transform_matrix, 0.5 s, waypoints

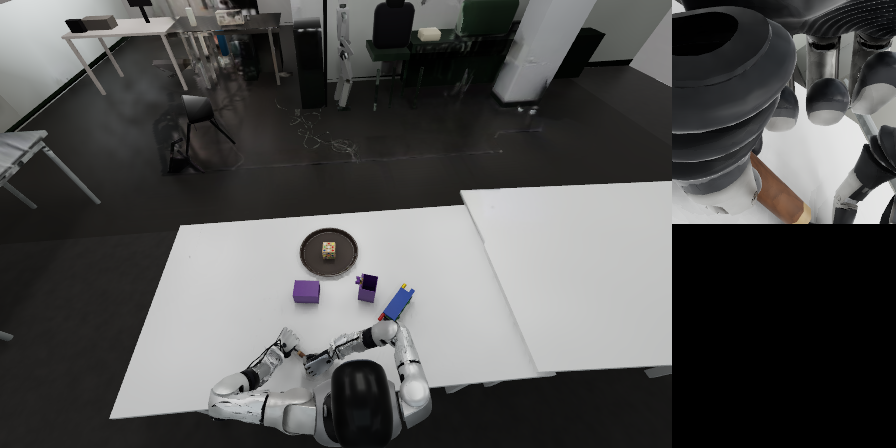R 177 142 10, 45 56 -69, 78 -62 0, 14, tips -5 -86 129, -7 -113 129, 4 -79 86, 19 -84 84, 33 -87 74. L 235 216 10, 17 22 -96, 77 -64 -1, 13, tips -10 82 132, -12 108 132, -1 79 85, 14 83 83, 28 83 77. Camera -73 42 1062, 64 -2 -77, -6 -100 -2
right matrix: 0.433 0.782 0.449 0.177 0.541 -0.624 0.564 0.142 0.721 -0.001 -0.693 0.010; gripper: 0.014; thumb: -0.005 -0.086 0.129; index: -0.007 -0.113 0.129; middle: 0.004 -0.079 0.086; ring: 0.019 -0.084 0.084; little: 0.033 -0.087 0.074
left matrix: 0.615 0.771 0.166 0.235 0.740 -0.636 0.217 0.216 0.273 -0.011 -0.962 0.010; gripper: 0.013; thumb: -0.010 0.082 0.132; index: -0.012 0.108 0.132; middle: -0.001 0.079 0.085; ring: 0.014 0.083 0.083; little: 0.028 0.083 0.077

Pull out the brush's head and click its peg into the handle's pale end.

right matrix: 0.433 0.782 0.449 0.177 0.540 -0.624 0.565 0.142 0.722 -0.001 -0.692 0.011; gripper: 0.000
left matrix: 0.600 0.783 0.166 0.243 0.752 -0.622 0.219 0.225 0.275 -0.006 -0.961 0.013; gripper: 0.000
